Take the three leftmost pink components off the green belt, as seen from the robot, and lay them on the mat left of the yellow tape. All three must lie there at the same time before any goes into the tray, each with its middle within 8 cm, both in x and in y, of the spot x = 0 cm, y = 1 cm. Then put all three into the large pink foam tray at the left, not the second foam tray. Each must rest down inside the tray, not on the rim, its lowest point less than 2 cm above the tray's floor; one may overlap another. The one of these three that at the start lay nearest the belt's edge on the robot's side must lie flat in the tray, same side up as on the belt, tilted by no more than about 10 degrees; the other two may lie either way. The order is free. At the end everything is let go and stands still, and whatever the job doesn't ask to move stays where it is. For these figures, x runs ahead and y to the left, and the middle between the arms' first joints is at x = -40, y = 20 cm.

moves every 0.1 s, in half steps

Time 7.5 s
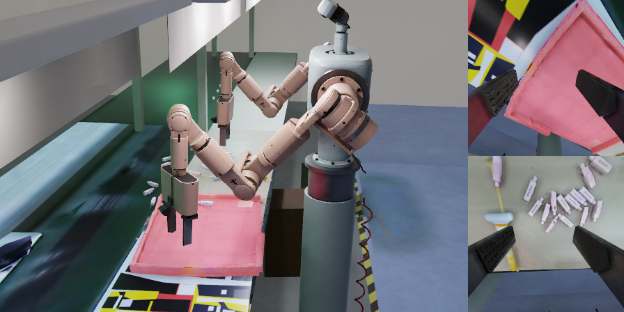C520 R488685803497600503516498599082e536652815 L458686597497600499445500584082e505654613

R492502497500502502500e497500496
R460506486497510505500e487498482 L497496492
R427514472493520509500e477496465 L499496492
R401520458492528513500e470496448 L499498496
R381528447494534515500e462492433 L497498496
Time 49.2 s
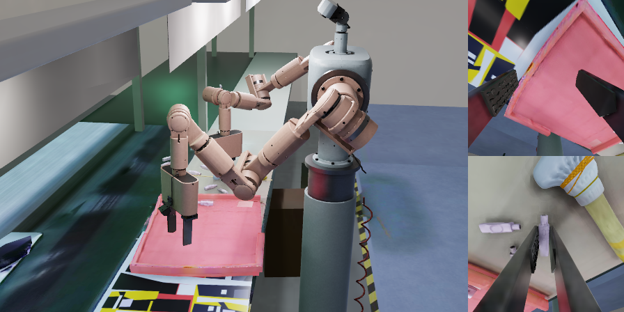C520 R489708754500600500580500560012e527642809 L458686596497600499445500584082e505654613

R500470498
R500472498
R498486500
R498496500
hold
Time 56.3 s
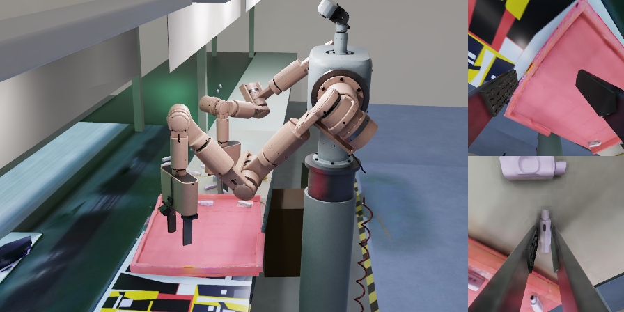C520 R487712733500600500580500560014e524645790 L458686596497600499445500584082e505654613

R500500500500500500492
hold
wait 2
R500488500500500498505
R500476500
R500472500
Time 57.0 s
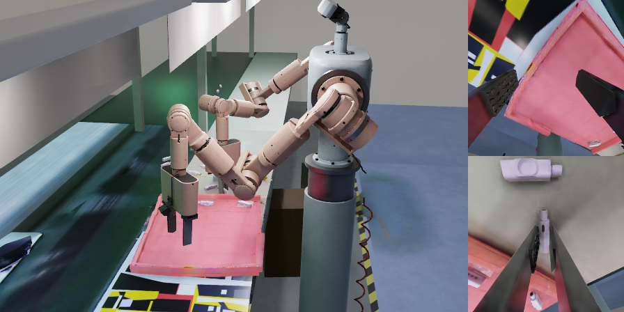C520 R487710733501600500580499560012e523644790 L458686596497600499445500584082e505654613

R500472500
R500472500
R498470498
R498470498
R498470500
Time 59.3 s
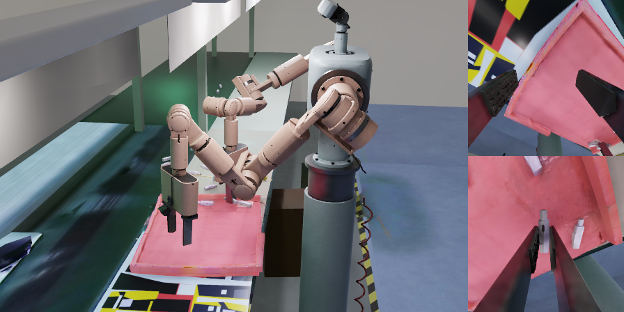C520 R495702689500600500561500579012e518629754 L458686596497600499445500584082e505654613

R500528500
R500526500
R500516500
R500510500
R500512500
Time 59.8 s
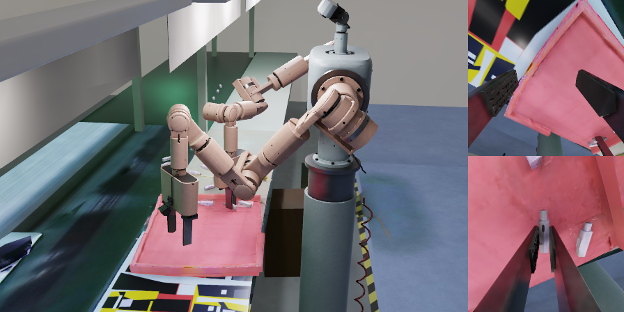C520 R494706689500600500562500579012e519632754 L458686596497600499445500584082e505654613

R500510500
R500508500
R500504500500500500520
R502502500500500500520
R500500500500500500507
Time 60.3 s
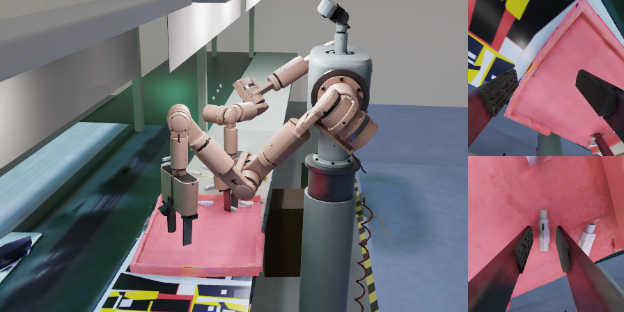C520 R495708689500600500562500579031e520632754 L458686596497600499445500584082e505654613

hold
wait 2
R500488500
R500476500
R500476500
R500476500500500500540
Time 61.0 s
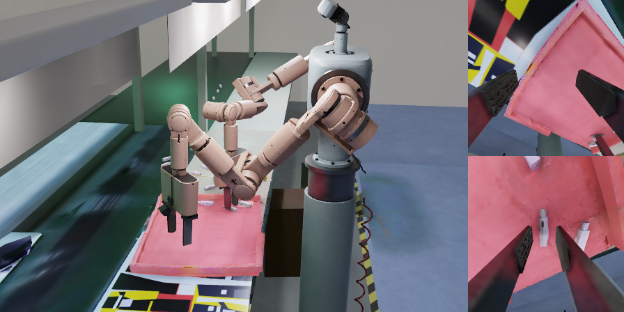C520 R495705689500600500561500579044e519631754 L458686596497600499445500584082e505654613

R500474500500500500540
R500472500500500500515
R500484500
R498496498
hold
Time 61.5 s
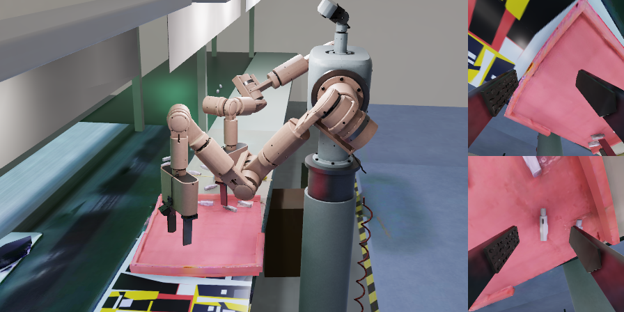C520 R495700689500600500561500579071e518629755 L458686596497600499445500584082e505654613

hold
R494502513500502500500e498504514
R475506550498508498500e492512544
R452510598497514496500e488518583
R438512640499520496500e488522611
R433508667500522498500e494520628
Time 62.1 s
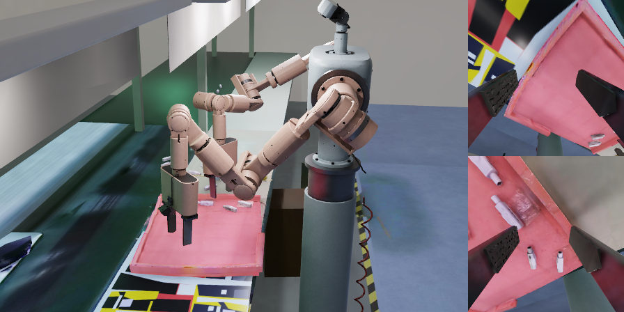C520 R484701711502600499569500572071e516632771 L458686596497600499445500584082e505654613

R439504679502522502500e503516635
R452500671502522502500e512510624
R466496642502518502500e515506601
R481496590502510502500e511502563
R491500538e506500527
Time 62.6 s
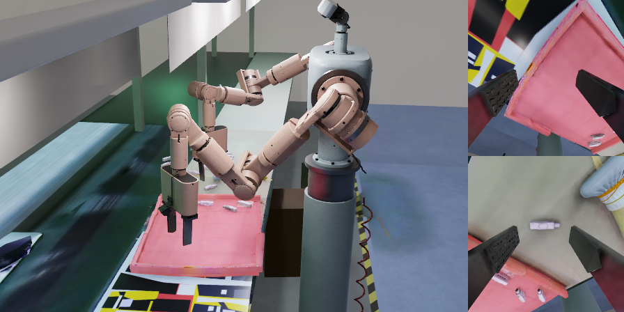C520 R475701745501600501579499561071e518634796 L458686596497600499445500584082e505654613

R497500508
hold
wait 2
R500512500
R500524500
R500528500
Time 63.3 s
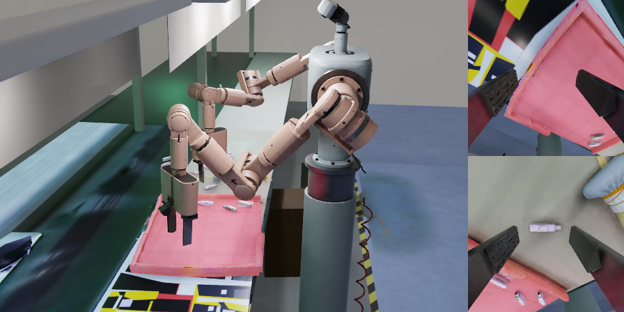C520 R474704745500600500579500562071e519635797 L458686596497600499445500584082e505654613

R500528502
R500528502500498500500
R500526500
R500524500
R502518502
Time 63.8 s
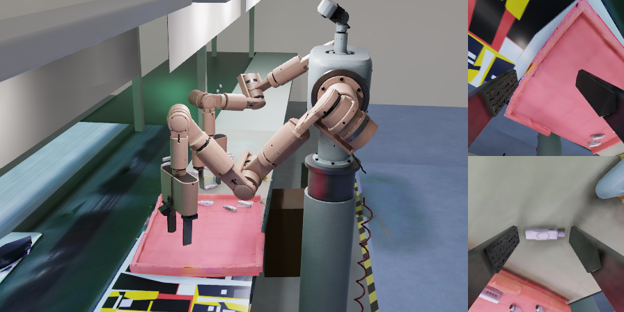C520 R474710745500600500578500562071e520638796 L458686596497600499445500584082e505654613

R502514500
R500510500
R500508502
R500506500500500500479
R500502500500500500479
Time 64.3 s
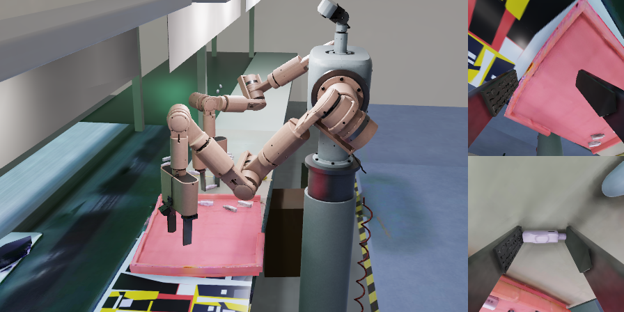C520 R475713745500600500578500562057e521639796 L458686596497600499445500584082e505654613

R500500500500500500491
R498500500500500500494
R498500500500500500494
R500500500500500500494
R500488500500500500505
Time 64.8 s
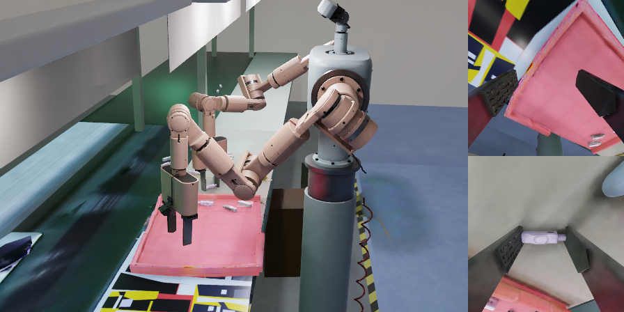C520 R475713746501600500578499562055e521639796 L458686596497600499445500584082e505654613

R500476500
R500472500
R498474500
R498474500
R500472500
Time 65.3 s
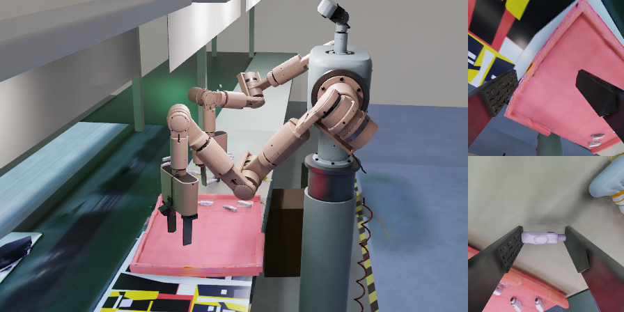C520 R475706745501600500578499563055e520637796 L458686596497600499445500584082e505654613

R500472500
R498474500
R498486500
R498496500
hold
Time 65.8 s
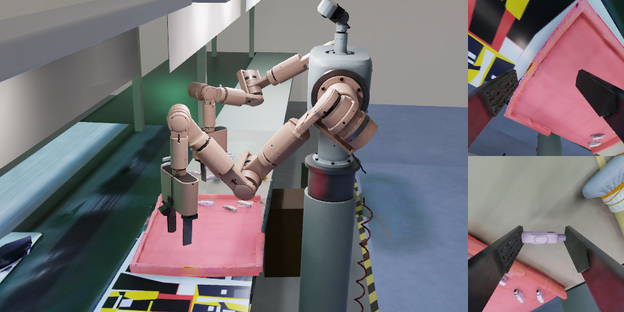C520 R475702745501600500578500563055e518634794 L458686596497600499445500584082e505654613

hold
R501500476500498500500e495498482
R503500413498490498500e483488438
R514496344495480497500e473474387
R526490306498474498500e477460354
R537486307500474502500e488452346
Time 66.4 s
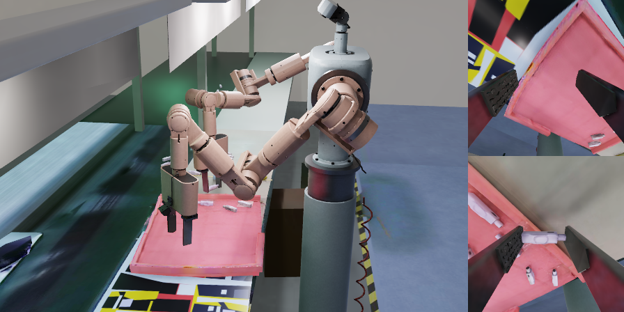C520 R478702714502600499569499573055e514629775 L458686596497600499445500584082e505654613

R535484341503478504500e501454368
R526486399503484504500e505468412
R514492456500492502500e503486465
R503498492
hold
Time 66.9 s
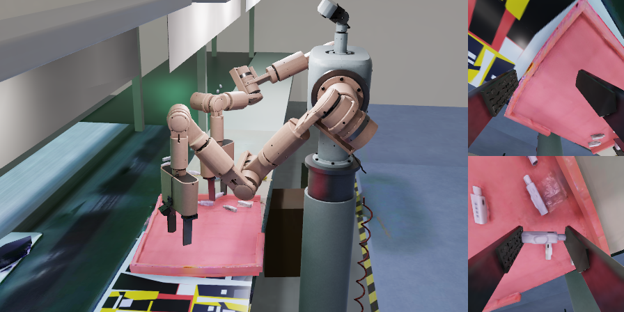C520 R483699696501600500561500579055e515623757 L458686596497600499445500584082e505654613

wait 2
R500512500
R500524500
R500528500
R500530500
R500526500
